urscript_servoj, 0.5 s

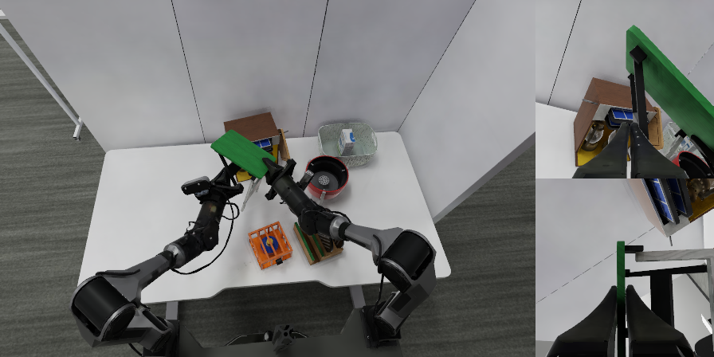R joints 42 100 -54 17 -40 108, 406 -7 270, 86 50 -3, -30 46 -84, 6. L joints -36 84 -42 -44 -37 6, 381 110 271, 95 -26 -16, -16 -87 46, 0. Camera -97 25 1035, 51 -4 -86, -6 -100 0
servoj([0.7323, 1.7511, -0.9373, 0.3010, -0.7065, 1.8931]) # right
rq_move(240) # right
servoj([-0.6346, 1.4679, -0.7288, -0.7606, -0.6499, 0.1097]) # left
rq_move(255) # left

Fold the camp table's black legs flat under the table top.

servoj([0.7321, 1.7485, -0.9378, 0.2934, -0.7063, 1.8995]) # right
rq_move(255) # right
servoj([-0.7712, 1.5111, -0.9509, -1.1489, -0.6307, 0.4968]) # left
rq_move(254) # left
